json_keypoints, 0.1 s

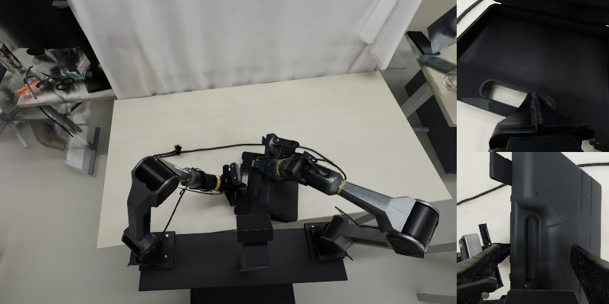R 213 -127 198, 38 12 -92, -20 -96 -21, 88. L 210 -35 37, 8 -75 -66, -99 -14 3, 0. Camera -102 25 956, 45 -1 -89, -5 -100 -1
{"right": {"points": [167.4, -141.5, 308.3, 223.4, -75.1, 209.4, 202.2, -178.8, 187.0]}, "left": {"points": [200.1, 54.3, 116.5, 200.4, -36.6, 37.6, 220.1, -33.8, 36.9]}}

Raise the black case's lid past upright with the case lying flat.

{"right": {"points": [165.1, -163.3, 286.1, 220.5, -92.5, 186.6, 197.4, -207.8, 163.8]}, "left": {"points": [197.4, 63.0, 100.6, 196.7, -19.8, 13.3, 216.5, -16.8, 12.5]}}
